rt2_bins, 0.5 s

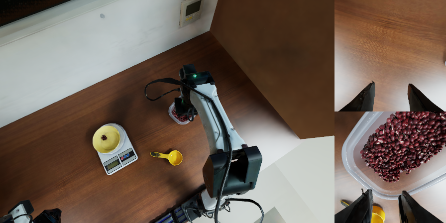R 357 -349 112, -2 10 -99, -42 -90 -8, 28. L 250 228 168, 32 9 -94, 27 -96 0, 41. Camera 226 -196 726, 27 -14 -95, -49 -87 0

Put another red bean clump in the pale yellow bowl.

0 128 128 127 128 128 128 180 128 128 128 128 128 128 147
